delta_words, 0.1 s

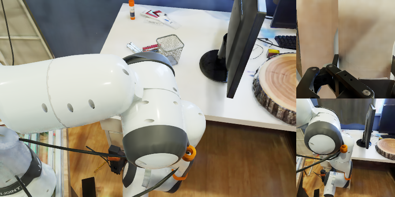R -43 859 562, 0 15 99, 1 -99 15, 81. Camera 745, 0 77 64, 100 0 0

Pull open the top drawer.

R left 14 down 3 near 102 tipnear 1 cw 1 close 10
